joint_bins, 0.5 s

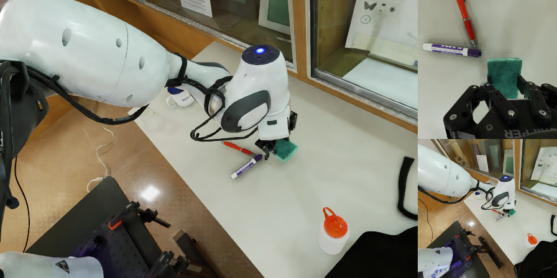R joints -8 48 -2 -100 2 149 81, 644 -104 60, 0 1 -100, 100 -5 0, 49. Camera 386 -393 700, 17 60 -78, 70 -63 -33

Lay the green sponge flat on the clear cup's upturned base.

139 106 135 102 119 132 116 27
